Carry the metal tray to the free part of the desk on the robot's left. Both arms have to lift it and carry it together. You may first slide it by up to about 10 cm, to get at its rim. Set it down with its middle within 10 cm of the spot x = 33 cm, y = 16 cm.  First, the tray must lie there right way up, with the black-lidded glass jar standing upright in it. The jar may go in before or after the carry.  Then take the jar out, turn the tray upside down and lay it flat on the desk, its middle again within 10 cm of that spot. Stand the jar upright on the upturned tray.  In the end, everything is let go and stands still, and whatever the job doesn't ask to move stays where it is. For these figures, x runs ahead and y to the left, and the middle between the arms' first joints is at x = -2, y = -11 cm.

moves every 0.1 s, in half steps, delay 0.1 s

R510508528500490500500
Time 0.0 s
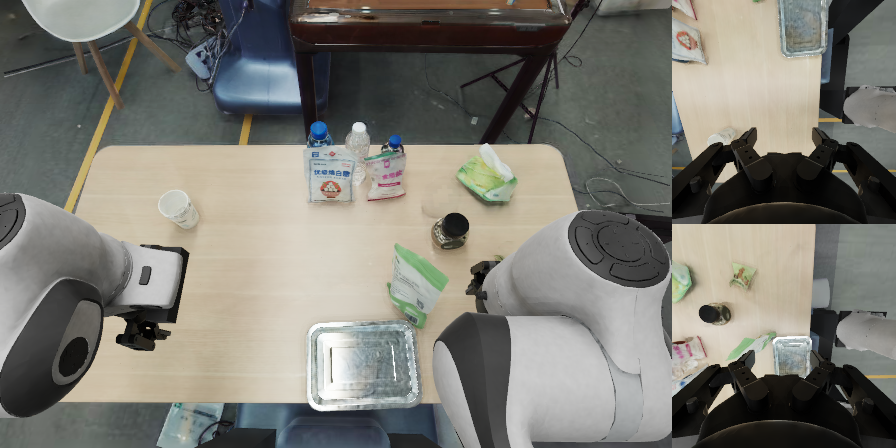C566 R553650272503600498499498400085e550565155 L431649278501600502497502400085e425565159

R519514556500482500500
R527522577499474502500
R535530592498472501500
R541538602494470500500
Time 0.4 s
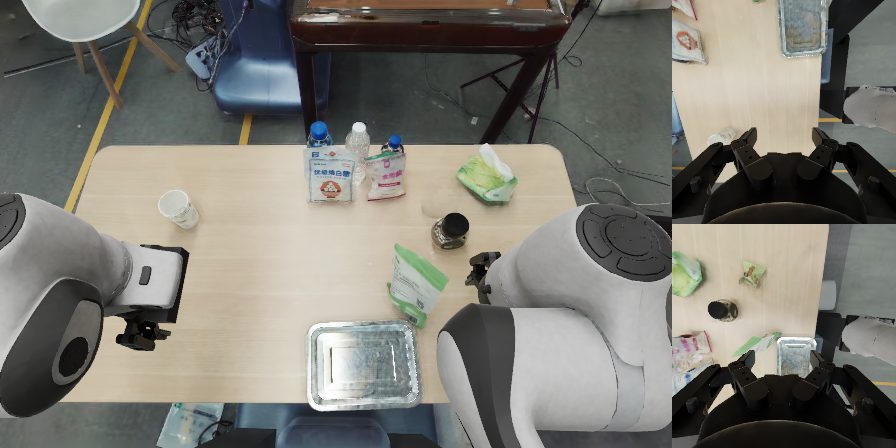C566 R554650277501600501507501400085e550563159 L431649278501600502497502400085e425565159

R540540604492468498500
R539540608492468498500
R536538609494468498500
R536536605494468498500
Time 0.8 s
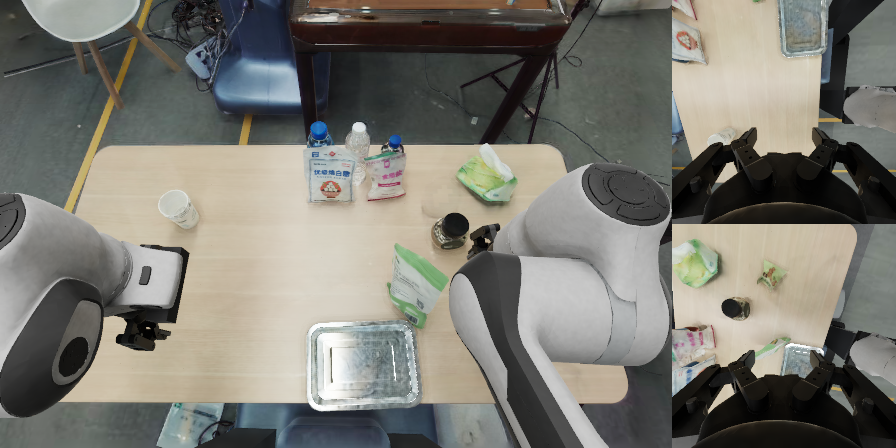C566 R559654290500600501521501402085e552559174 L431649278501600502497502400085e425565159

R534538602497466497500
R534542602497466497500
R532542597497468497500
R528550596496468499500
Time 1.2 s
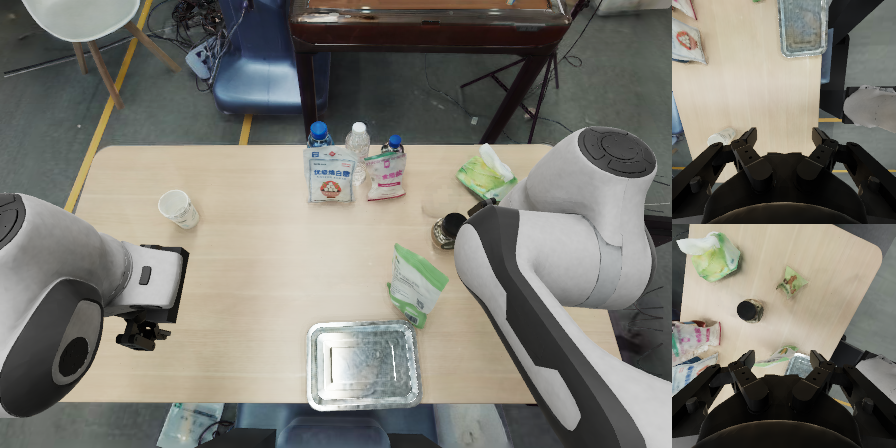C566 R564658303500600502537502407085e553557189 L431649278501600502497502400085e425565159

R524558595496468499500
R519558589496470501500
R514568586498470501500
R510574584497472503500
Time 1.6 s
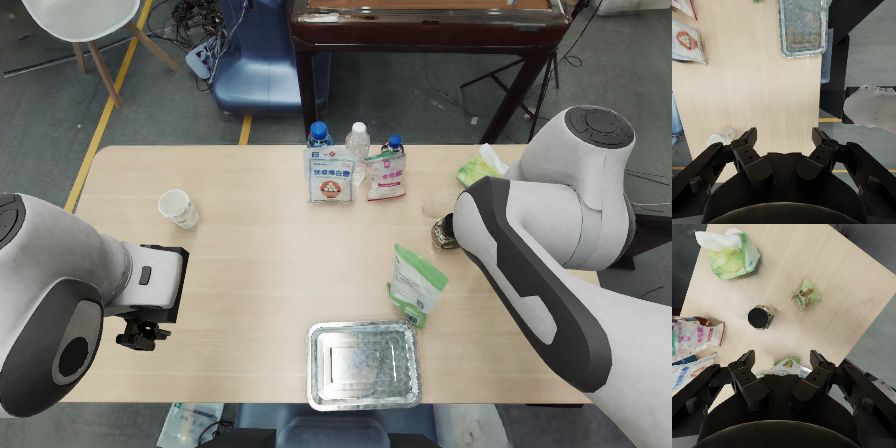C566 R568664315501600501551500414085e554558203 L431649278501600502497502400085e425565159

R506574579497474503500
R505580575498474501500
R502584571498474501500
R501584567498476501500
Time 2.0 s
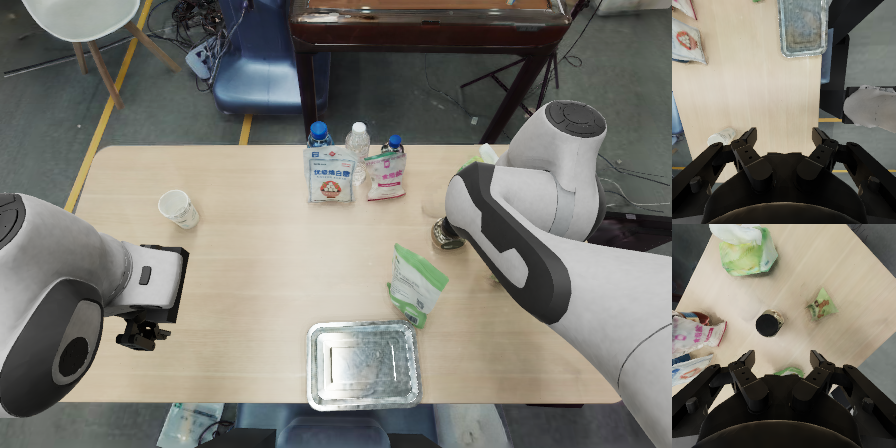C566 R570674324501600501562500422085e554561216 L431649278501600502497502400085e425565159

R497566551497482503500
R496560547499486504500
R494550542499486504500
R495546538501488502500
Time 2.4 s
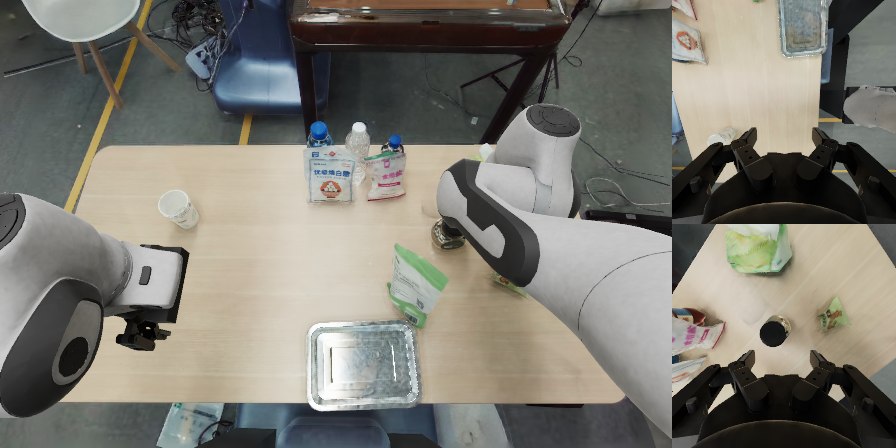C566 R570683330501600500569499428085e553565226 L431649278501600502497502400085e425565159

R494542534499488502500
R495538530499490502500
R496536526499492504500
R497532524499494504500
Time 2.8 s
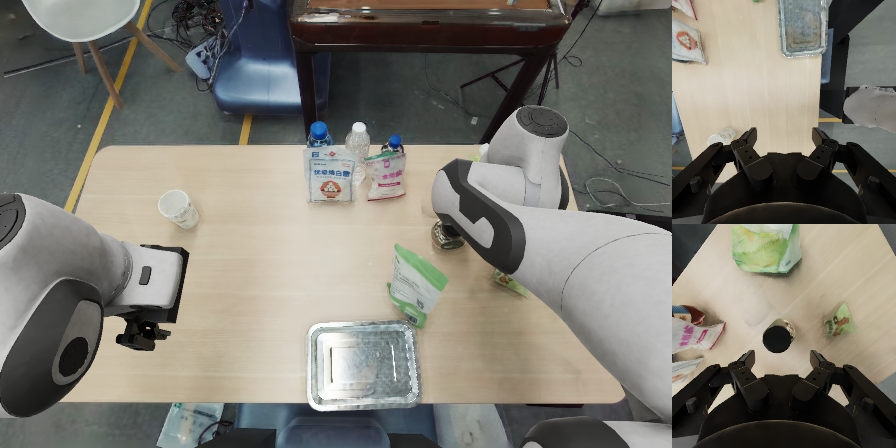C566 R570687333502600500573499431085e553567230 L431649278501600502497502400085e425565159

R497532524501494504500
R497530524501494504500
R498530522501494504500
R497526518
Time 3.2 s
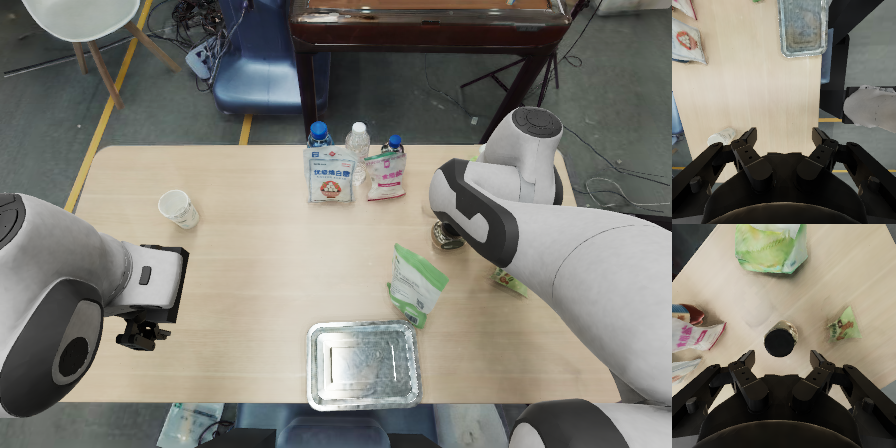C566 R570690335501600500575499434085e553569233 L431649278501600502497502400085e425565159

R497520516
R498516514
R498514512
R498514512
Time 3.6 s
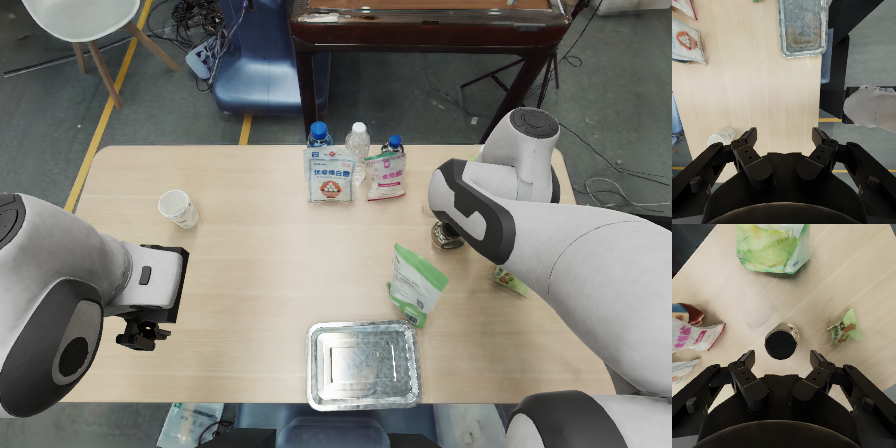C566 R570691336501600500575499434085e553570234 L431649278501600502497502400085e425565159

R497514510
R499514510
R500510508
R501506504
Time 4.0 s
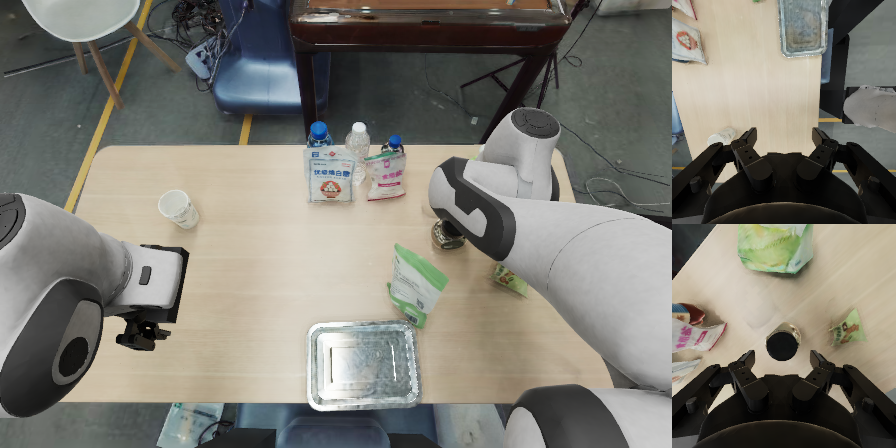C566 R570692337500600500576500435085e554570235 L431649278501600502497502400085e425565159

hold
hold
R499496498
R499496498
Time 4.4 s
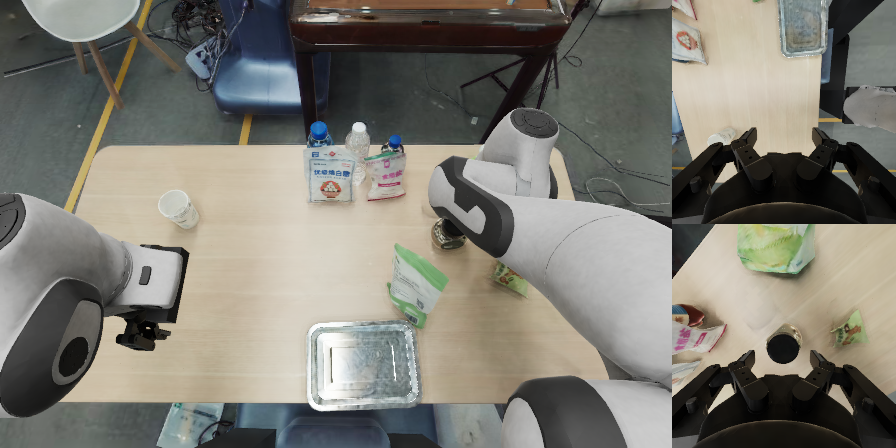C566 R570693338500600500576500435085e554571237 L431649278501600502497502400085e425565159

R499496498
R499496498
R499496498
R499496496
R499496496
R499496496
R495526494
R492556493
R490572493
R492580493
R497576497
R500560500
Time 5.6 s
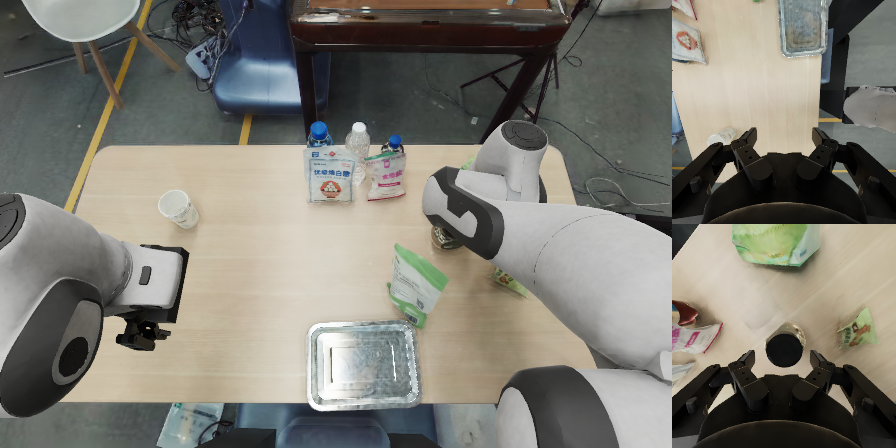C566 R568700337499600500576501435085e554573239 L431649278501600502497502400085e425565159

R502544501
R501528502
R501516502
R501510502
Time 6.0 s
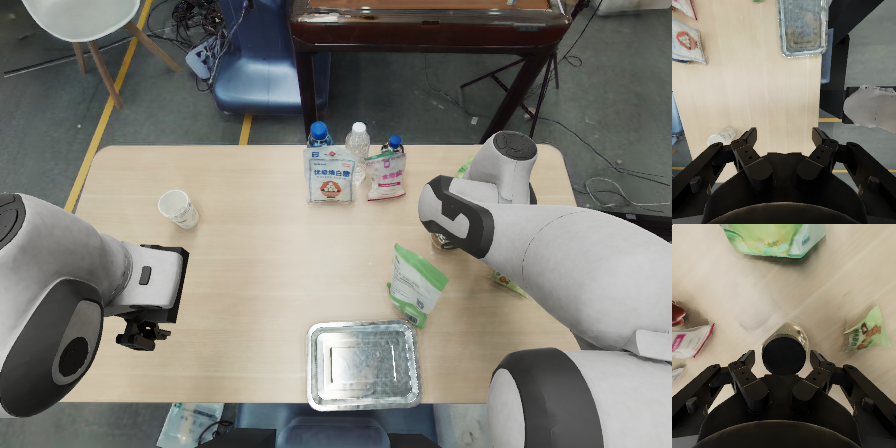C566 R568706336500600500576500435085e553575242 L431649278501600502497502400085e425565159

R501510502
R501510502500500500460
R501510502500500500460
R501508502500500500460
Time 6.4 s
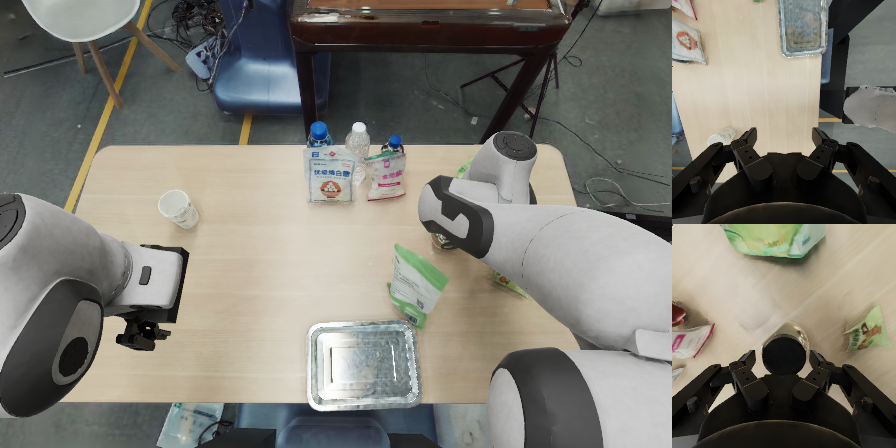C566 R568706337500600500576500435076e553575242 L431649278501600502497502400085e425565159

R501508502500500500460
R500508500498500499460
R500508500498500499460
R498478501498500499460
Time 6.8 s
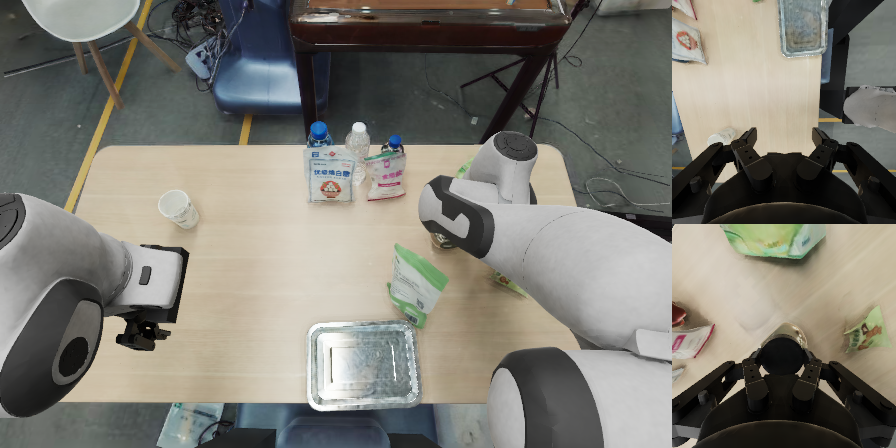C566 R568706337500600500576501435060e554575242 L431649278501600502497502400085e425565159

R496448501
R494420500
R473400500500496500490
R454384499501494498490
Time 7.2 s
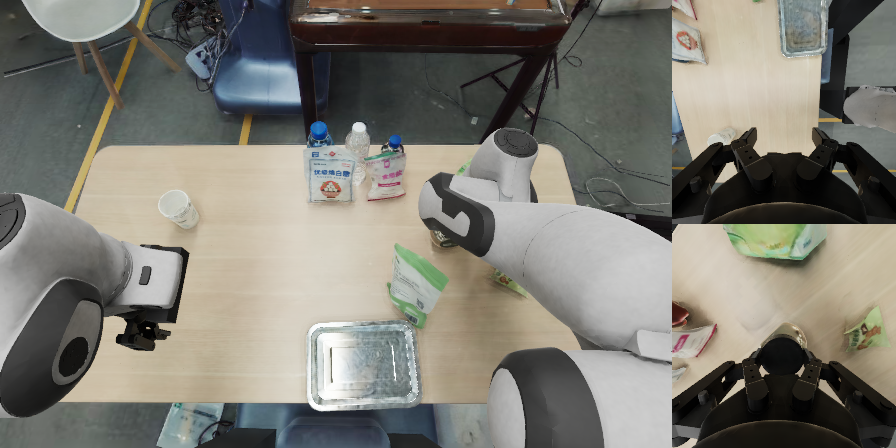C566 R568704338499600500576501435060e553574241 L431649278501600502497502400085e425565159

R450392493501494498490
R433408488499490498490 L504504499500490500500
R423428485499490496490 L509508497500480500500
R412442486497488495490 L514512496500470500500
